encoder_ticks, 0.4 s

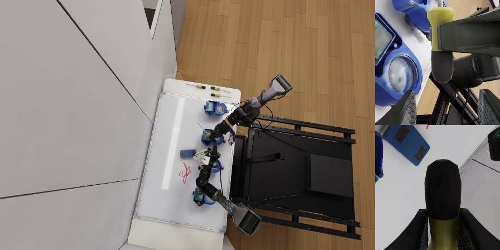R joints 43 60 -38 3 20 -113, 233 -93 235, 55 55 -63, 22 63 74, 19. L joints -28 91 -61 -72 63 46, 223 -21 251, -18 -88 -43, -51 -30 81, 43. Camera 342 119 1288, 4 -24 -97, -99 -16 0
2534,2730,1618,2088,2277,758,19,1732,3086,1357,1225,2769,2570,43

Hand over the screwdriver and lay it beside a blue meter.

2538,2721,1619,2092,2263,740,0,1732,3086,1357,1225,2769,2570,42
